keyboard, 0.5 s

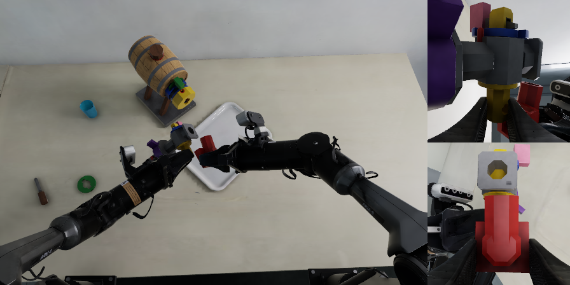R -8 627 269, -88 45 15, 47 79 40, 46. L -65 642 278, 75 17 64, 25 -97 -2, 20. Camera 857, 0 90 44, 100 0 0

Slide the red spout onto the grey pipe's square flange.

R> a8 r3 w13 x12 L> x12
